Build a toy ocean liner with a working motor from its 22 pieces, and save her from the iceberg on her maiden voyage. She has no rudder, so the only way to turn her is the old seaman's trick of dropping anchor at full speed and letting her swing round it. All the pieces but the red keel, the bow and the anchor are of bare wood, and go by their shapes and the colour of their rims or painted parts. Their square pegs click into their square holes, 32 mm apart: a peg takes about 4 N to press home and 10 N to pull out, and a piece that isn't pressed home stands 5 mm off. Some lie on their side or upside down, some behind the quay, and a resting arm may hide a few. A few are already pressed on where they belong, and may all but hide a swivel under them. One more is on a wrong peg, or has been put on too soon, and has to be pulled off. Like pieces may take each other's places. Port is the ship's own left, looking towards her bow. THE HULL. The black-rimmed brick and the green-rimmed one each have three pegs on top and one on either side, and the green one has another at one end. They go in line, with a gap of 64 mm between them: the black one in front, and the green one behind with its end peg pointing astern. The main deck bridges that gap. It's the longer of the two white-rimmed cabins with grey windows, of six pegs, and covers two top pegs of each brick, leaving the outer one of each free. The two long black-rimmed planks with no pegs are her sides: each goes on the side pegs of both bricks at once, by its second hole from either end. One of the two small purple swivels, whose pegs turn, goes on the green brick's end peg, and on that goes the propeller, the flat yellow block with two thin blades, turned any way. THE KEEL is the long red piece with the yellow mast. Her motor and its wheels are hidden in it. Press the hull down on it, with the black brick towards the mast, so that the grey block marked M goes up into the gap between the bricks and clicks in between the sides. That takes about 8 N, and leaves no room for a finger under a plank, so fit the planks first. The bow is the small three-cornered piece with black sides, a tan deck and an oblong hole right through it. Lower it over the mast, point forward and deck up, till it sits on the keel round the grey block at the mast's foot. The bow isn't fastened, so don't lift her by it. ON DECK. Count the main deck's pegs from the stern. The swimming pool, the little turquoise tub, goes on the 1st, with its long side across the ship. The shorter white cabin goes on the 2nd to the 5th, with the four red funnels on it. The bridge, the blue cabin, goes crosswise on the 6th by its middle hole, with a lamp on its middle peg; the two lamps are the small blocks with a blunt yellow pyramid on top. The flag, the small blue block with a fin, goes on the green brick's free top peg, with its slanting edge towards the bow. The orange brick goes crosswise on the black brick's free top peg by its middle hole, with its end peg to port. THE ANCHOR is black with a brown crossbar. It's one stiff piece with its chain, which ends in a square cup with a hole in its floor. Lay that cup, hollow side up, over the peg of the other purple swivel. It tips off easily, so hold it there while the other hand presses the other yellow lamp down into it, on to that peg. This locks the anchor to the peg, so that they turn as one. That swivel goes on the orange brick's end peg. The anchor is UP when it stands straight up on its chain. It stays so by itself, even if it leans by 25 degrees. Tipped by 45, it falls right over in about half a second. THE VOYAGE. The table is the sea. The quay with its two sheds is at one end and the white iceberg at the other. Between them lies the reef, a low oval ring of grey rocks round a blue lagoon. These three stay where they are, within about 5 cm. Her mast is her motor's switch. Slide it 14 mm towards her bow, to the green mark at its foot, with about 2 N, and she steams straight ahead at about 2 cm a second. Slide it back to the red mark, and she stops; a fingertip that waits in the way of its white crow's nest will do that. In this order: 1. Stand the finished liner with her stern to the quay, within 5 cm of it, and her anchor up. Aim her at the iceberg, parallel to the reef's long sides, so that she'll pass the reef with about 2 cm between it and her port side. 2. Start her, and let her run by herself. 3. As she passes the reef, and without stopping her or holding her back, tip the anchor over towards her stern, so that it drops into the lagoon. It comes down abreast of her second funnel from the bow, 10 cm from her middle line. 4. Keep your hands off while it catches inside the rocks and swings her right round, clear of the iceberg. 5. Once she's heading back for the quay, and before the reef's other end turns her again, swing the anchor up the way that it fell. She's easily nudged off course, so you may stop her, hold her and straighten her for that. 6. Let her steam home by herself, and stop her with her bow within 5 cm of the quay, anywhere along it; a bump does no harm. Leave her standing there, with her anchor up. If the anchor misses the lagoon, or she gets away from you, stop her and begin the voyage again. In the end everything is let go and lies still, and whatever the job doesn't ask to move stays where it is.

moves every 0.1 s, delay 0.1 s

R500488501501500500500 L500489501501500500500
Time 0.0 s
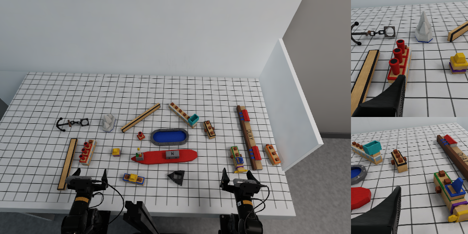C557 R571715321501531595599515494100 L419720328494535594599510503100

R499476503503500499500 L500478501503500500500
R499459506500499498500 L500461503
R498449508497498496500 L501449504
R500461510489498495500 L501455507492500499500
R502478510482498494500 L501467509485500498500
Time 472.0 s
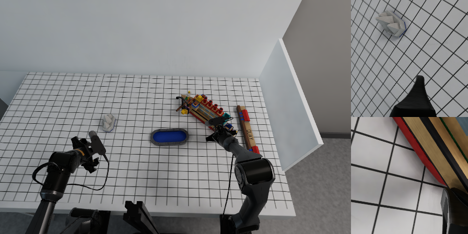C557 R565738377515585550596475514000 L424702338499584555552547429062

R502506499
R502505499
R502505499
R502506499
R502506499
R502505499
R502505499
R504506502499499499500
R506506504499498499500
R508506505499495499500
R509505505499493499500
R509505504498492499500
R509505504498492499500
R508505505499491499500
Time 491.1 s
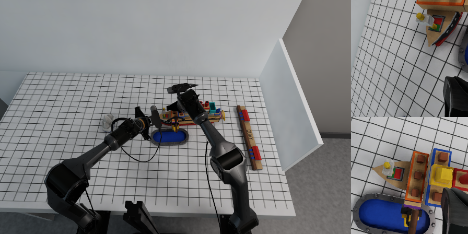C557 R514703394490586549598499522000 L476710380517575564531558424000

hold
hold
hold
hold
hold
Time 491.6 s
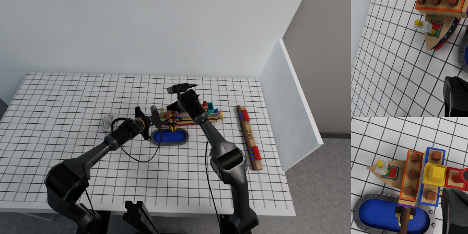C557 R514703394490586549598499522000 L476710380517575564531558424000

hold
hold
hold
hold
hold
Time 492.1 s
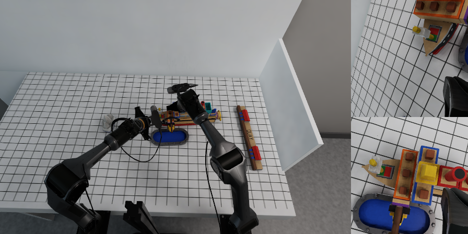C557 R514703394490586549598499522000 L476710380517575564531558424000

hold
hold
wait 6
L500500498500499500500
L500501497500498500500
L500501497
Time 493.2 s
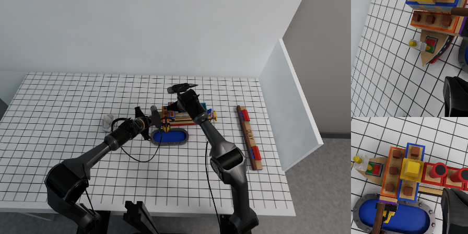C557 R514703394490586549598499522000 L477710380517574564532558425000

L499501497
L498502497
L498502497
L498502497
L497502497
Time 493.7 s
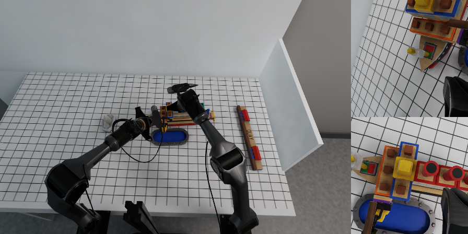C557 R514703394490586549598499522000 L477710380517574565533558425000

L497502497
L497502497
L497502497
L497502497
L501502498
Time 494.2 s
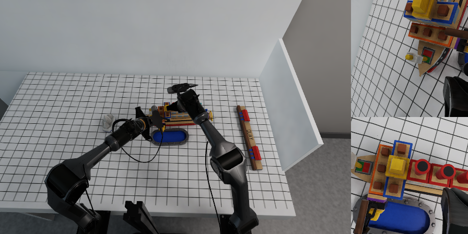C557 R514703394490586549598499522000 L477710380517574565533558425000

L505502498
L508502499
L510501501
L511501502
L512501502
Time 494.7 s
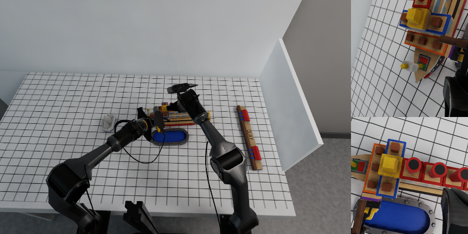C557 R514703394490586549598499522000 L480710379517574565532558425000

L512502502
L512502503
L511502503
L511501503
L511501502
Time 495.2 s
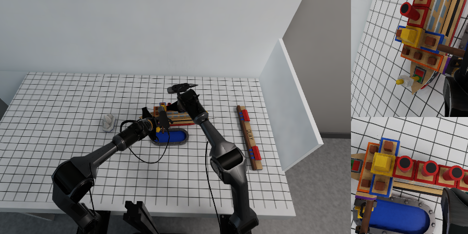C557 R514703394490586549598499522000 L485710380517574565532558425000

L511501502
L511501502
L511502503
L511502503
L511502502
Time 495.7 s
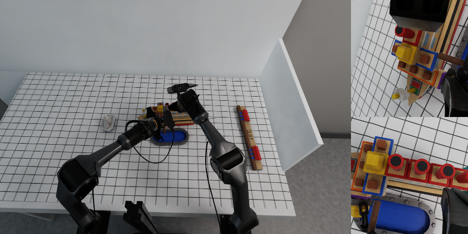C557 R514703394490586549598499522000 L490710380517574565532558425000

L507502502
L503501501
L499494496
L497487490
L496480484
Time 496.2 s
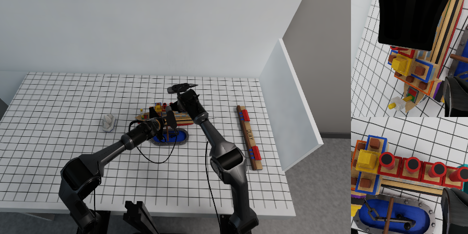C557 R514703394490586549598499522000 L491709379516575564532558425000

L495474482
L496478483
L497483486
L498491491
L500495495
